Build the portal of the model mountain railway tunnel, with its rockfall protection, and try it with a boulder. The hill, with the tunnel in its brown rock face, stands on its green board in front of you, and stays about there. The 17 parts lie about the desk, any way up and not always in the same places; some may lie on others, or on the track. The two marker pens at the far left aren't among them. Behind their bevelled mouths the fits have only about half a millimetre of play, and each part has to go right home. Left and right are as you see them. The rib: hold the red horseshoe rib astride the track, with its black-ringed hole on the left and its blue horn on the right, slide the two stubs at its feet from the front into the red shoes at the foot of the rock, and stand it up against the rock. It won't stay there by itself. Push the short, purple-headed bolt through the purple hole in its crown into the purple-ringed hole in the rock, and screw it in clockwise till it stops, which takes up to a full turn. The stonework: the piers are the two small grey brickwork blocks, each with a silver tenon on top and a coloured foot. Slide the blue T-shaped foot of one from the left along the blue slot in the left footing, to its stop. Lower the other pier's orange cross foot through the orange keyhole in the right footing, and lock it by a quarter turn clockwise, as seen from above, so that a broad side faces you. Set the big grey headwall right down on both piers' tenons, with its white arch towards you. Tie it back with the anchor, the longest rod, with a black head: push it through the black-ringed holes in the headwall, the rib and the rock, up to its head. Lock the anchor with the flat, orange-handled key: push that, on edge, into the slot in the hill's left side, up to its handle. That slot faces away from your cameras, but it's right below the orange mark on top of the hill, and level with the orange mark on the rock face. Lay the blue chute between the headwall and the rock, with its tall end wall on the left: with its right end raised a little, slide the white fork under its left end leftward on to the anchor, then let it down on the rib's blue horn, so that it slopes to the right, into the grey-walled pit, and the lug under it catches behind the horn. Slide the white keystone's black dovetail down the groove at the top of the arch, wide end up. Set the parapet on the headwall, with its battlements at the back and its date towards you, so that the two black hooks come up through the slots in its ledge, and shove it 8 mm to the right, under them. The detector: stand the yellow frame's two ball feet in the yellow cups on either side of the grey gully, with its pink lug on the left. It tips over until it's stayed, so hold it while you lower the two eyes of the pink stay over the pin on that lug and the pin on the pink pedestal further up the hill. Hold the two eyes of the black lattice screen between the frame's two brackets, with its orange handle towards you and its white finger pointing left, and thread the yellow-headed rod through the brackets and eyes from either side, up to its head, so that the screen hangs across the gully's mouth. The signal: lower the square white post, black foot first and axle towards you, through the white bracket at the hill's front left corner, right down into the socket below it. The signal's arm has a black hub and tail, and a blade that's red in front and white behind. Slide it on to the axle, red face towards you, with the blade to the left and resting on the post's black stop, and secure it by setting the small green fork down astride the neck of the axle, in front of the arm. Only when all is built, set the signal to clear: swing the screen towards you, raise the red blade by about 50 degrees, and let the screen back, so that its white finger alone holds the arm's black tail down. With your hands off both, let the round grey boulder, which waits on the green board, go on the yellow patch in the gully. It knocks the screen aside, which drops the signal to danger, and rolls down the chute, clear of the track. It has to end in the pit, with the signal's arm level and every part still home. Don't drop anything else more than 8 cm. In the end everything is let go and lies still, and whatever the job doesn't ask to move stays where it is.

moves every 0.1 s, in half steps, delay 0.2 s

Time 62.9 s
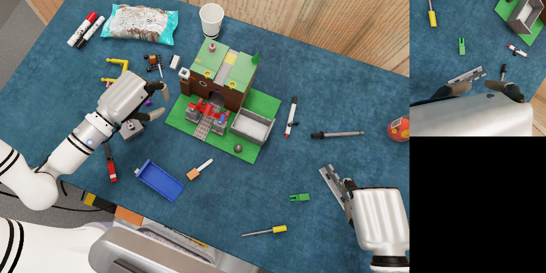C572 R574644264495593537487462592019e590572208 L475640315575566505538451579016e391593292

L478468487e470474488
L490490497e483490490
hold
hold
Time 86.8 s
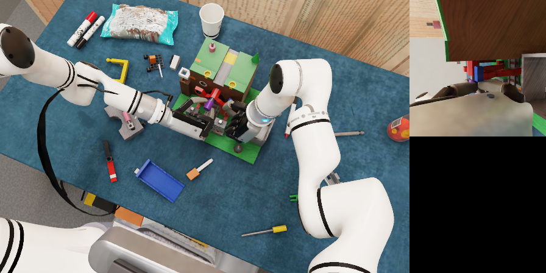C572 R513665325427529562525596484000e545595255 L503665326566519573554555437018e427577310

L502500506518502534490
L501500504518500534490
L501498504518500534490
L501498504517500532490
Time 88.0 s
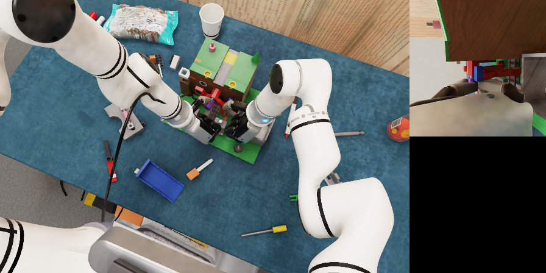C572 R513665325427529562525596484000e545595255 L504665327549532581507591459018e458548301

hold
hold
L501500502500500500517
L501500502500500500517
L500500500500502500513
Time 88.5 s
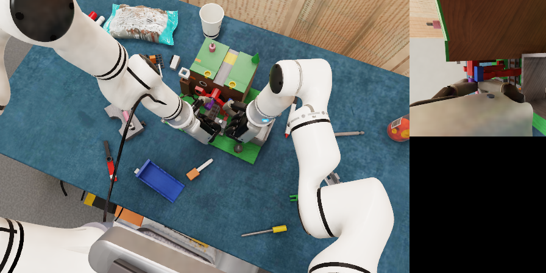C572 R513665325427529562525596484000e545595255 L504665327549532581508591459018e457548301

L499500498500502500505
hold
hold
hold
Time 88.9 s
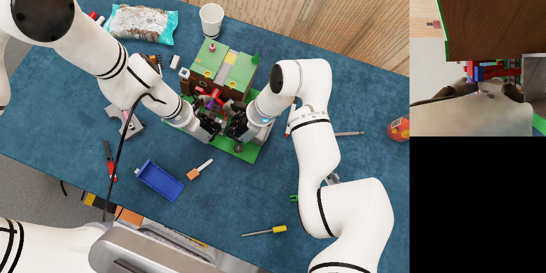C572 R513665325427529562525596484000e545595255 L504665327550532581507591460023e455549303

L499500498491500482500
L499500498482500466500
L491502506475494454500
L499500503472498447500
L496500500471498445500
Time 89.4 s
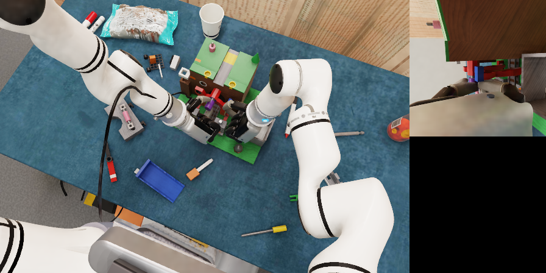C572 R513665325427529562525596484000e545595255 L504665327557529577525583451023e443556308

L497502493471500445500
L497504493474500450500
L498502490478502455500
L500500489488502475500
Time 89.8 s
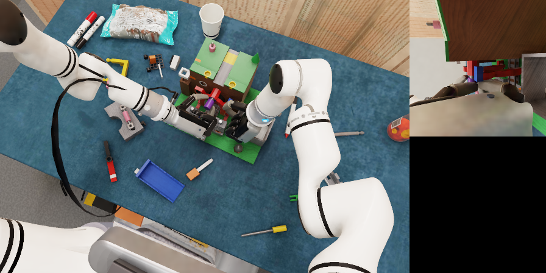C572 R513665325427529562525596484000e545595255 L503665328565520573553557438024e429573311

L502500488494502491500
hold
hold
hold
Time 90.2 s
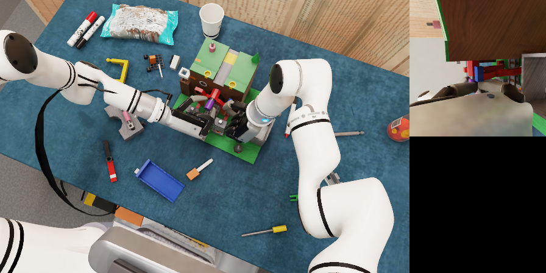C572 R513665325427529562525596484000e545595255 L503665327568516572559547434025e425583308

hold
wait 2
L500500500500500500472
L498500501500500500472
L498500501500500500485
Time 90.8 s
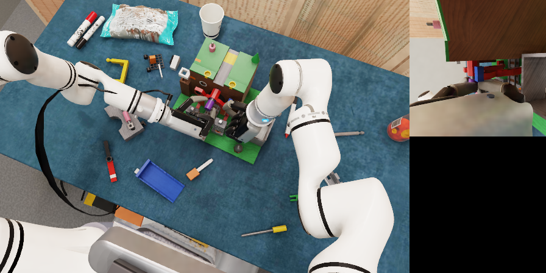C572 R513665325427529562525596484000e545595255 L504665327568516572558547434020e426584308

L501500502500500500485
L501500502500500500485
hold
hold
